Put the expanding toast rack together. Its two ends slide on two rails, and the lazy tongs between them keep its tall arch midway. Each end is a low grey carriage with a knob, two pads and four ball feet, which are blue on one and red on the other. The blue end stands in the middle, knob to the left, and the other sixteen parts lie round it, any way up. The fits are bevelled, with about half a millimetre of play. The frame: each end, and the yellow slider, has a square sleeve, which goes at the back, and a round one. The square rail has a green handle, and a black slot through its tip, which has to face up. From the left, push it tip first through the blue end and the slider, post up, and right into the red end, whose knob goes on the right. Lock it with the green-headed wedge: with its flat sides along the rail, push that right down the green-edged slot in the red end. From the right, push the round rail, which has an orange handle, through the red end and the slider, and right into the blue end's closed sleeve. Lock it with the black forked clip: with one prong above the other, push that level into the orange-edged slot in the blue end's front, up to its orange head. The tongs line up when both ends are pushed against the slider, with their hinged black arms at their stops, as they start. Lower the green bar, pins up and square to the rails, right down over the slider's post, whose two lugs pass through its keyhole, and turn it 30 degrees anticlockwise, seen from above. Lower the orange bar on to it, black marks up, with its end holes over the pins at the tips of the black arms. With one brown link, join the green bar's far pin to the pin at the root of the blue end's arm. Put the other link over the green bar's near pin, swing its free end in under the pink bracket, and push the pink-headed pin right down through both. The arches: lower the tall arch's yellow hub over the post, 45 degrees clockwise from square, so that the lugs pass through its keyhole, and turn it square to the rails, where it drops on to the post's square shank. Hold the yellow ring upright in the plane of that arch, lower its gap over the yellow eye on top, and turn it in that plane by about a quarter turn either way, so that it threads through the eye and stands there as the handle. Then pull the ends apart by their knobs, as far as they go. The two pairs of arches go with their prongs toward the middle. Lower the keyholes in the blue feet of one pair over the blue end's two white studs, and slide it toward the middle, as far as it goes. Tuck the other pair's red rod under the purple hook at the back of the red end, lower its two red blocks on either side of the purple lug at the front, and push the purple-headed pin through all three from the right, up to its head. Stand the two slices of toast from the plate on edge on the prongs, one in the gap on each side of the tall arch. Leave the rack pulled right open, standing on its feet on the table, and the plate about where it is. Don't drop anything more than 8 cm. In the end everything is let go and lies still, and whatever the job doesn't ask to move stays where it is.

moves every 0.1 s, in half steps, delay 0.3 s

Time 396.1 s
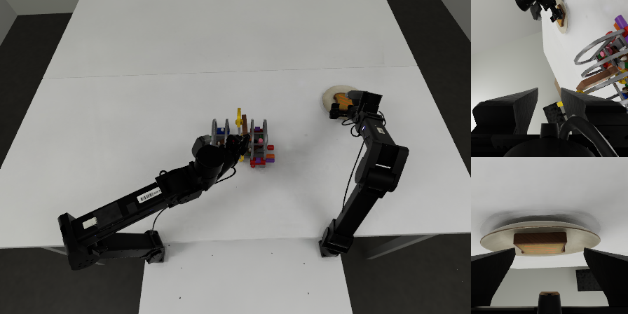C561 R609718425503565576400497506087 L505660354557525578462592498032

R504500504
R504500504
R504500504
R502500504
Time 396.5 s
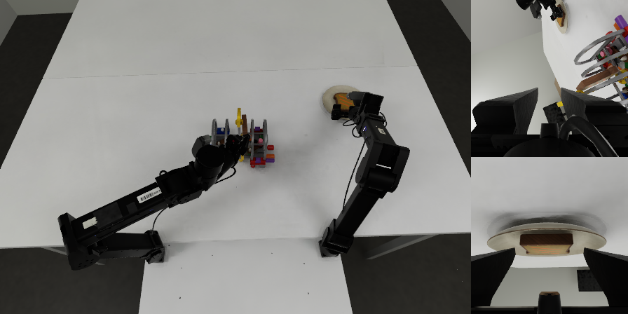C561 R610718425504565576400498507087 L505660354557525578462592498032

hold
hold
hold
hold
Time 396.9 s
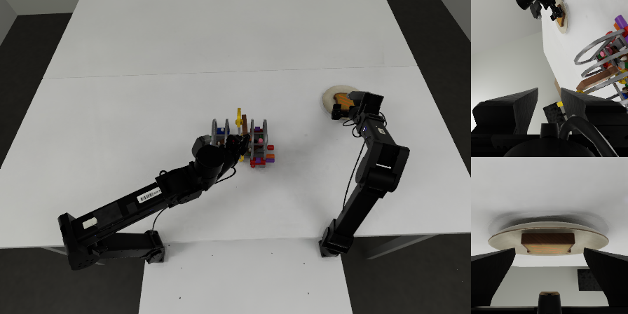C561 R611718425505565576400500507087 L505660354557525578462592498032

R501508512
R503518522
R501520522500498500500
R501516520
R501510518
R499510516
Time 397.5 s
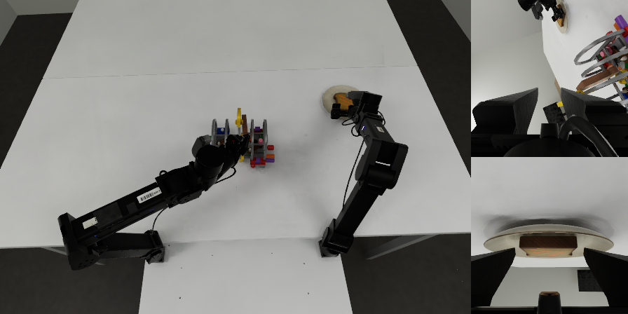C561 R611722429505565576400500507087 L505660354557525578462592498032

R498506508
R498502504
R500500502500500502460
R500500500500500502460
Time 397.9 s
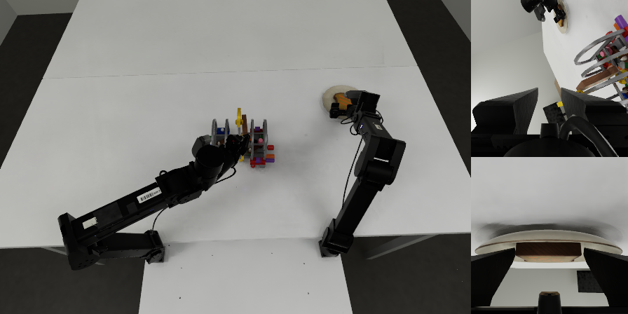C561 R611723431505565576400500506087 L505660354557525578462592498032

R500502498500500502460
R500502498500500500460
R500502498500500500460
R500482498
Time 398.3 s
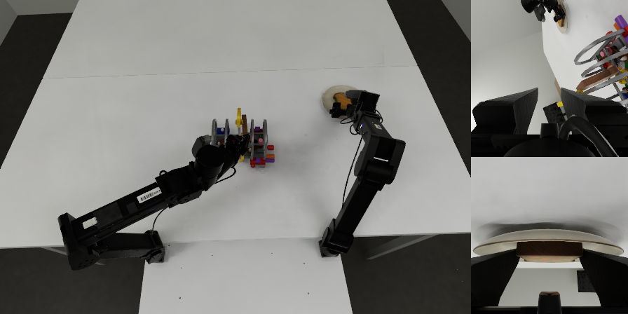C561 R611723432505564576400500506073 L505660354557525578462592498032

R500462498
R500444498
R502434502
R502456502
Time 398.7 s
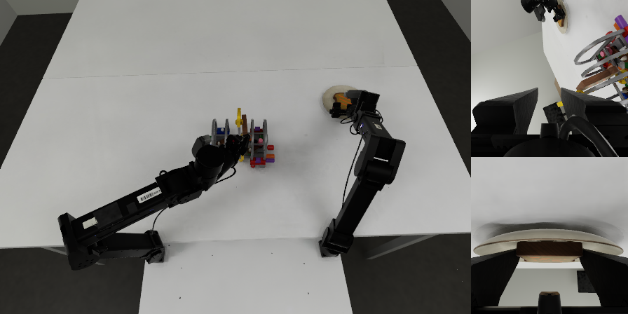C561 R611722431505566575400500506074 L505660354557525578462592498032

R500480500
R500492500
R500490502
R500488504
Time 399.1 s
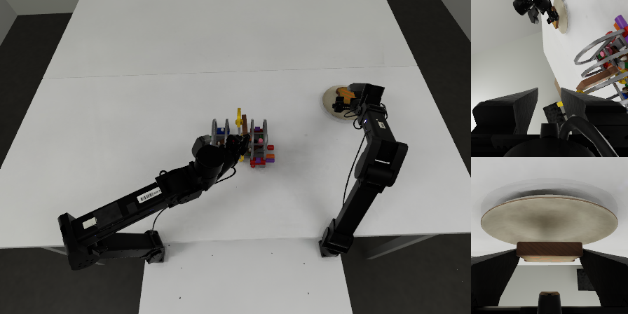C561 R611715431505565576400500506074 L505660354557525578462592498032

R500488504
R500490502
R500492502
R500494502
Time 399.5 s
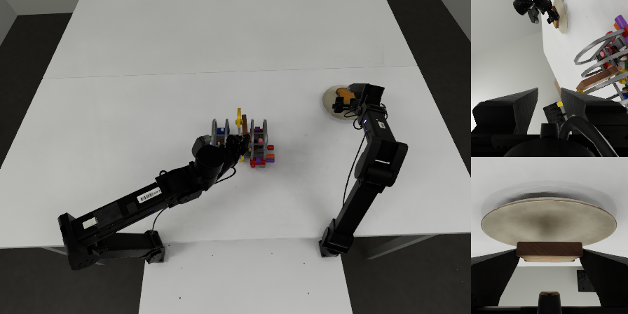C561 R611715431505565576400500506074 L505660354557525578462592498032

hold
hold
hold
hold
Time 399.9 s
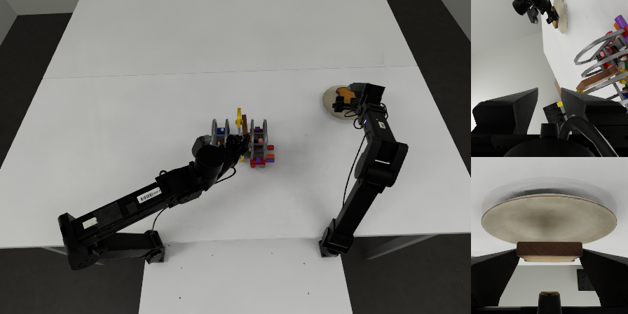C561 R611714431505564576400500506074 L505660354557525578462592498032

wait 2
R474486495500492502490
R450472492502484504490
R431466487504478506490
R427474482502478508490
R431478477500478508490
R433476475502478508490
R433474473502478506490
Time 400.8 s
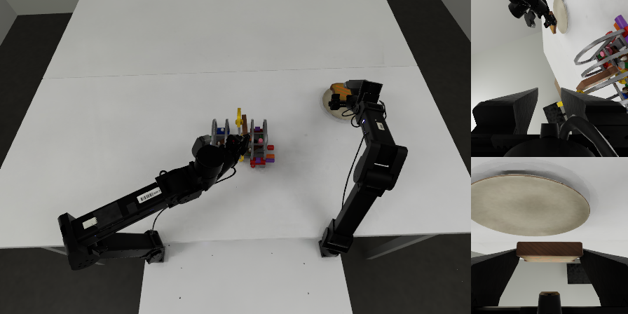C561 R601706430495562579400498496074 L505660354557525578462592498032

R433474473502478506490
R433476471502476506490
R435476469500476508490
R436478465500478508490
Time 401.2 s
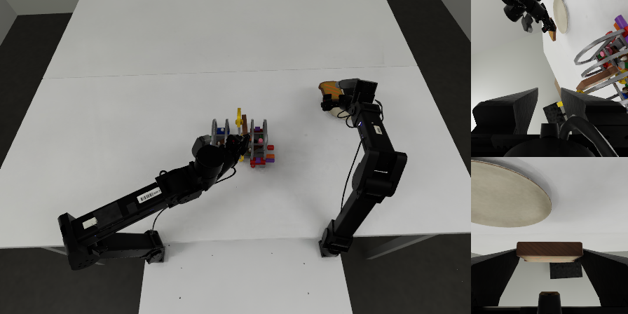C561 R587699425481559579402494481074 L505660354557525578462592498032

R434476463502478506490
R436476461502476506490
R438476459502476508490
R440480457500476508490
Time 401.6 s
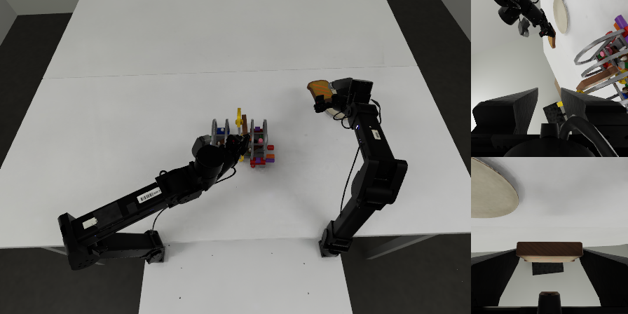C561 R577694420470556577405492469074 L505660354557525578462592498032

R438480455500476506490
R440480453500476506490
R440478451502476508490
R442480449502476508490
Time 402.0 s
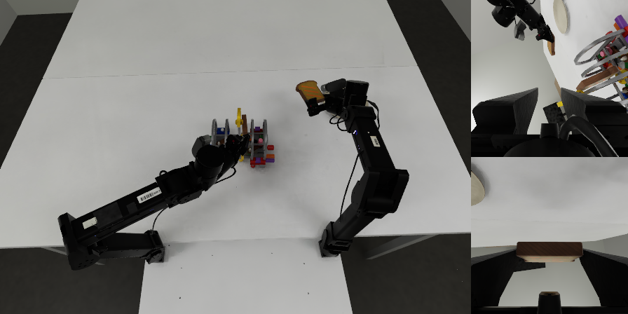C561 R566688413457553573411489456074 L505660354557525578462592498032

R444480447500476508490
R447480445500476508490
R447482441500476508490
R449482439502476506490
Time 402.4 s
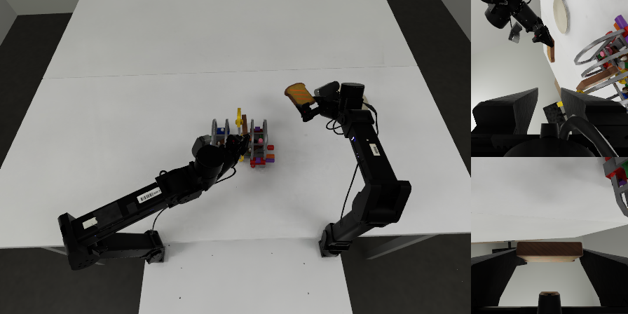C561 R555682405445549568419487443074 L505660354557525578462592498032

R451482440502476506490
R453482440500476508490
R453484436500474508490
R455484434500474508490
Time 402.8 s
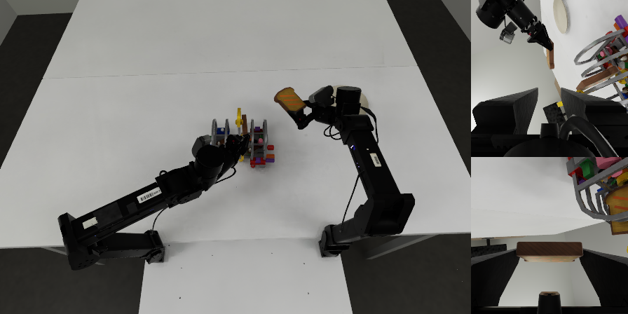C561 R546677394434545561428486432074 L505660354557525578462592498032

R457482432500474508490
R474492457500484506490
R478496461498486506490 L509500516502500498500
R478496459498486504490 L519498529
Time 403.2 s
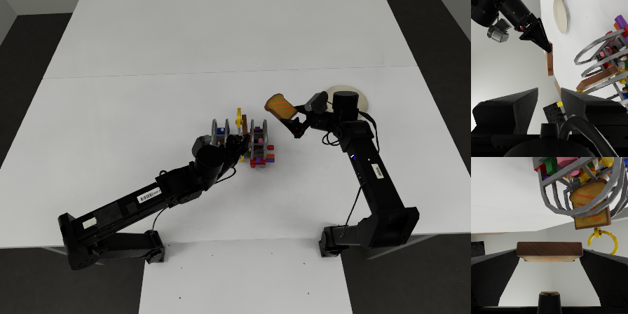C561 R537672382423540550440485421074 L505660354557525578462592498032

R474490453500482506490 L521494531502500496500
R484496467500488504490 L513492517
R489500473498490504490 L511494515
R489500475498490502490 L513498515
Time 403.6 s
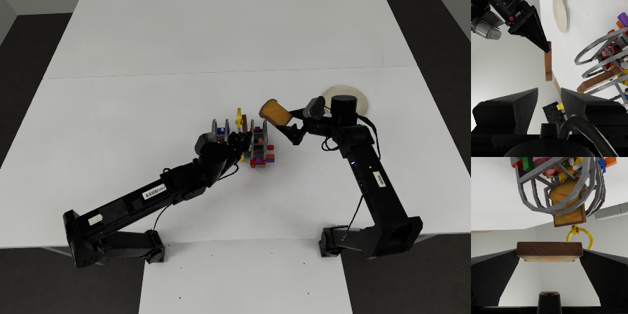C561 R533670376419537545447484417074 L508660359557525579462593498032

R487498473498490502490 L513500515
R489500475498490502490 L509498512
R491500478498492504490 L509496512
R491502478496492504490 L510496510
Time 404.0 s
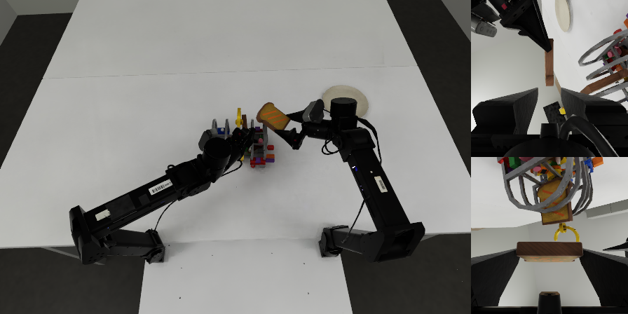C561 R532669372417536542450485415074 L510661361557524579463593498032

R491500480496492504490 L510498510
R491500480498492502490 L508498510
R493502484496494502490 L506498506
R496504490 L504496502
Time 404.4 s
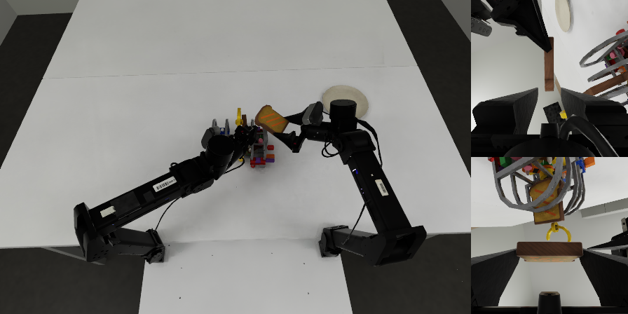C561 R530669370415535539453484413074 L511661363557524579463593498032

R498506492 L502496502
R498504492 L502496502
R498504494 L502496502
R498504494 L502496500
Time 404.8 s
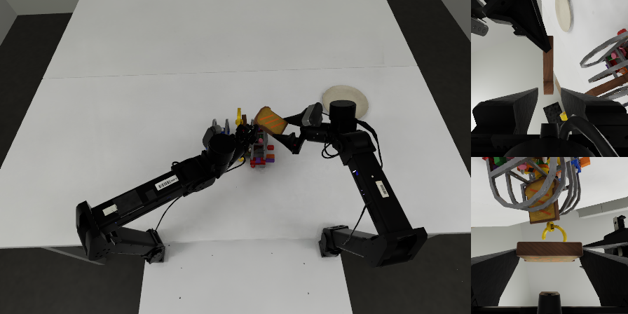C561 R530669369415535538454484413074 L511661364557524579463593499032

R498504496 L502496500
R498504498
R500502498
hold
hold
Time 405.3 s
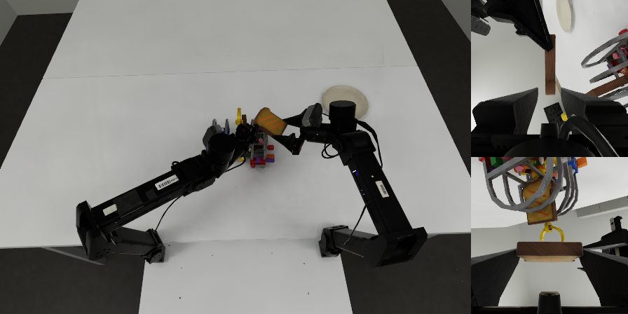C561 R530669368414535537455483412074 L512661364557523579463593499032

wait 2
L506502510
L509504518
L509506518
L509504514
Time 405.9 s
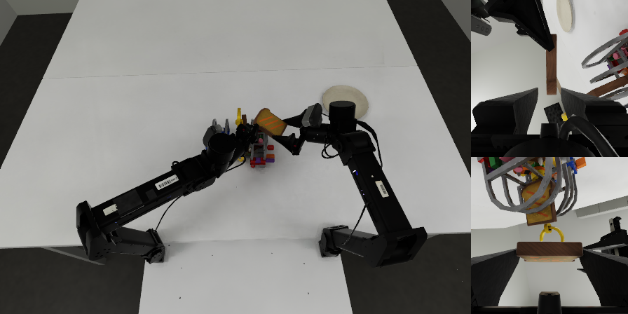C561 R530669368414535537455482412074 L512661365557523579463593499032

L509502512
L508502510
L508504510
L509504512
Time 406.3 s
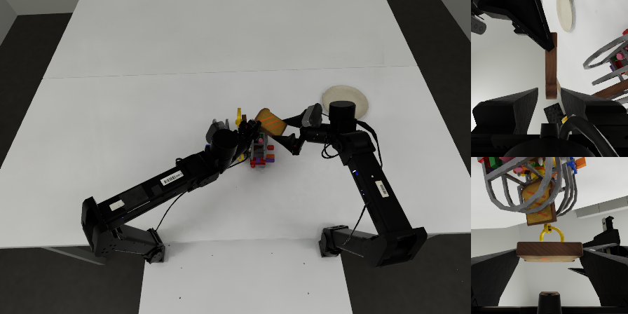C561 R530669368414535537455482412074 L514662368557524579463593499032

L508504510
L504500504
hold
L500500500500500498468
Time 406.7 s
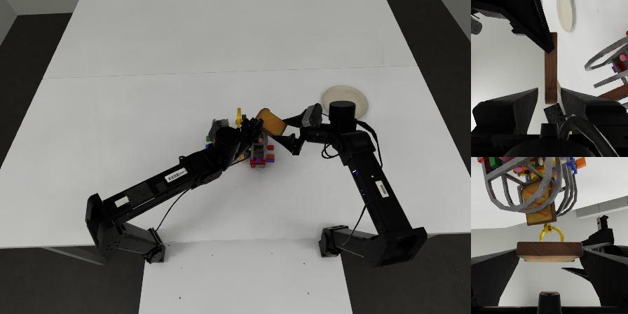C561 R530669368414535537455482412074 L515663370557524579463593499032

L500502500500500498468
L500500500500500498482
L500498500500500498485
L500498500500500498485
